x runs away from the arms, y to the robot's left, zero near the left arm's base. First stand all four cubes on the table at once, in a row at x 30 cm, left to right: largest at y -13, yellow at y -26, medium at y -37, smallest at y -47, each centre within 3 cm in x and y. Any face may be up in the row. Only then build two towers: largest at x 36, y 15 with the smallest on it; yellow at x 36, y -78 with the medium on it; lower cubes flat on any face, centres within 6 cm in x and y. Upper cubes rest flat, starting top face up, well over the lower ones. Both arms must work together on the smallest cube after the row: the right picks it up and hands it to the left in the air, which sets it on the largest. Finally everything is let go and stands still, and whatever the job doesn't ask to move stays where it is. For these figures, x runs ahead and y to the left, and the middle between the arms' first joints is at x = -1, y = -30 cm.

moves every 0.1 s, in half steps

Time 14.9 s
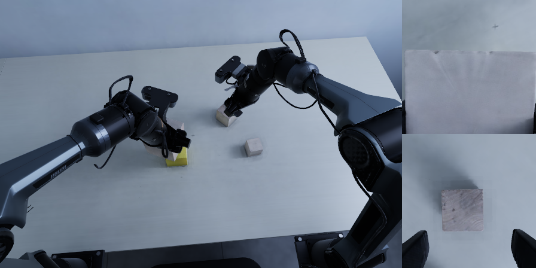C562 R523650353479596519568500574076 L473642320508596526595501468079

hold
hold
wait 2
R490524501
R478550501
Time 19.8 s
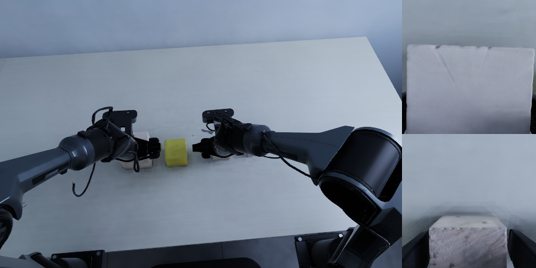C562 R512669326500596529600498508070 L451661319497596529600501509100

R498496504 L498504496
R498498502 L498502498
hold
R498498502
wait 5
R498470498 L500472496
R498440496 L500444494
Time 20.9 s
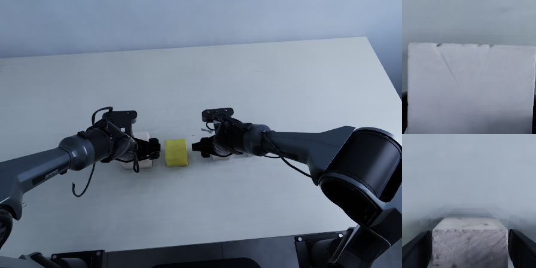C562 R511667326499595530600499508070 L450660319496596528600502508100

R493398488 L494398492
R487372479 L488364491
R440398461502500498500 L441386487508500496500
R397436445506500498500 L389420482512500499500
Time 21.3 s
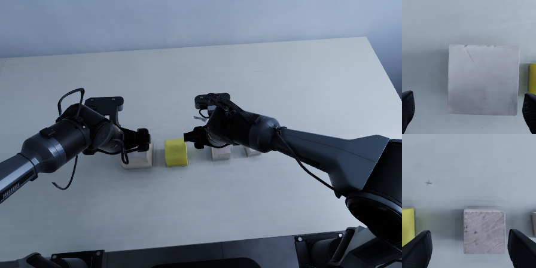C562 R504649324498594533600499508070 L444643317496595530600502508100

R375478437510502499508 L365464483514500499500
R377504446510502499508 L363490481514502501500
R408514459508504496500 L394498489514504499500
R431514470506504496500 L420496496514504499500
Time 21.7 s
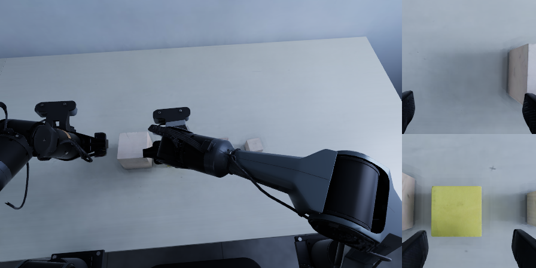C562 R482648315495592538600501510078 L423641313496594535600501508100

R469510484504504494500 L456494502510502499500
R492506494502504494500 L484492505508502498500
R506504500500502494500 L496490506506500498500
R510502501 L500490504
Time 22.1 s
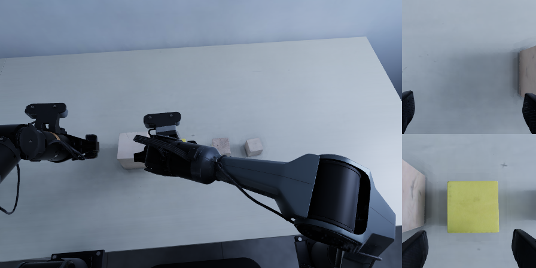C562 R479649313496592540600500509078 L419641313497593536600501507100

R508502500 L500490504
R508502500 L502490504
R506502500 L502494504
R504502500 L500496504
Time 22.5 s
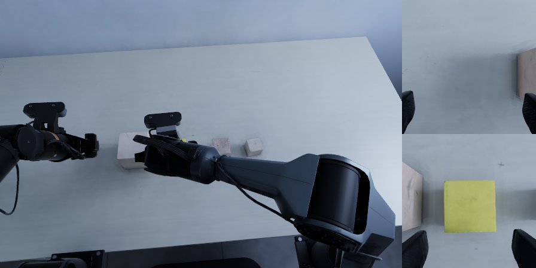C562 R480649313498592540600499508078 L419640314497593538600500507100

hold
hold
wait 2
R499524512
R497546524
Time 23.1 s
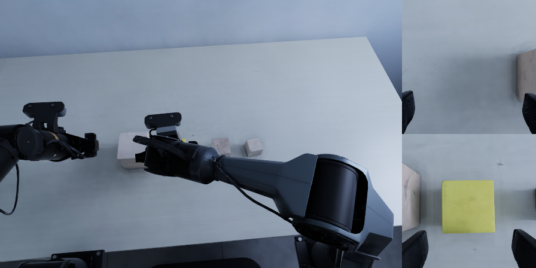C562 R480651314499592540600497508078 L419640314497592538600500507100

R496572536
R496586542
R498576534
R501558526
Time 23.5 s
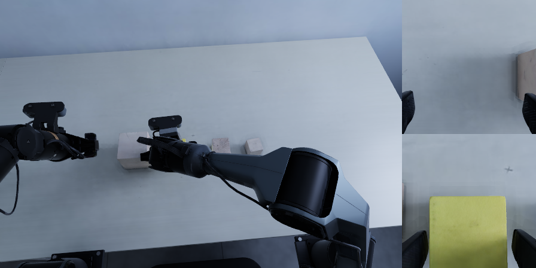C562 R480663320500592540600496509078 L419640314497592538600500507100

R499532514
R500514506
R500506502
R502504502
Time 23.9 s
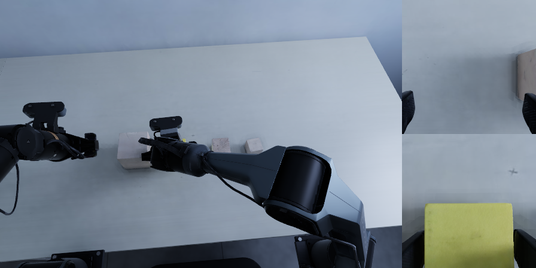C562 R480665321500592540600497509078 L419640314497592538600500507100

R502506502
R502506502
R502504502500500502464
R502504500500500502464
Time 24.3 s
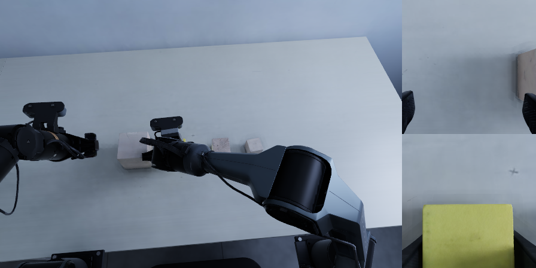C562 R480666321499592540600497509059 L419640314497592538600500507100

R502502500500500500478
R502500500500500500489
R500500500500500500489
R500500500500500500489
R500478500
R500456500500498502490
R506416502502498504490
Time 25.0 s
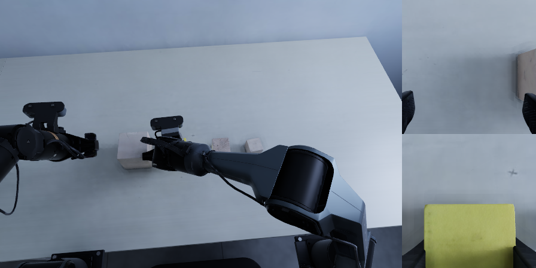C562 R480664321498592540600498509053 L419640314497592538600500507100

R508382502502498508490
R542374510502498508490
R575380516502498508490
R617422522
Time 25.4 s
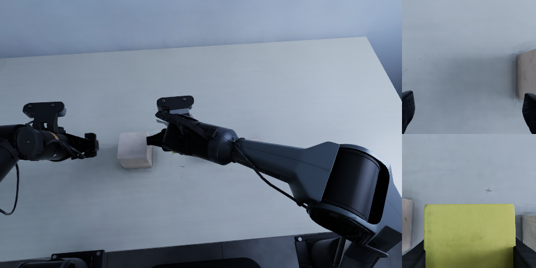C562 R488645324494591542599502510053 L419640314497592538600500507100

R639460523
R647494524
R641508527
R637512529500496502490
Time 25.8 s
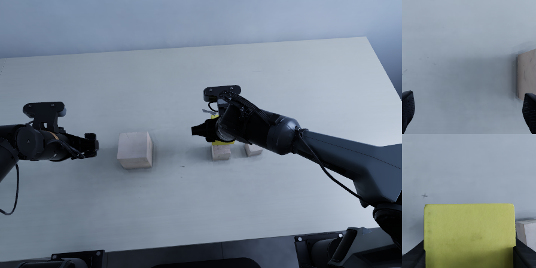C562 R515644328497592540600500508053 L419640314497592538600500507100

R635514529
R635514529
R633514531502496502490
R633512531
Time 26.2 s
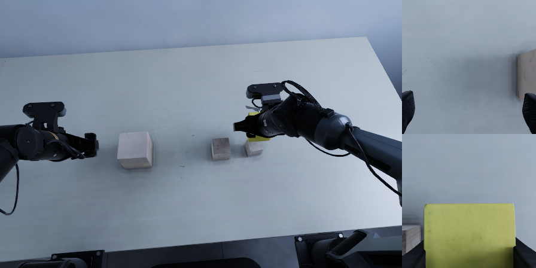C562 R540648333497592538600500508053 L419640314497592538600500507100

R634512533
R634512533504496502490
R634512535
R634510535
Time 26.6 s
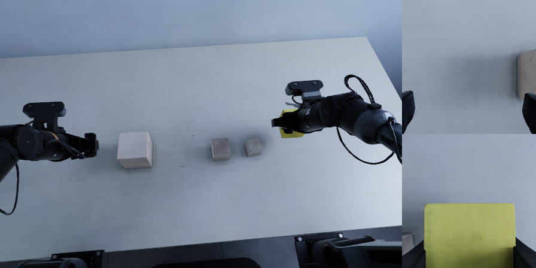C562 R565651337497593538600501507053 L419640314497592538600500507100

R636514537504496500490
R638518537
R640516543
R640516545504498498490
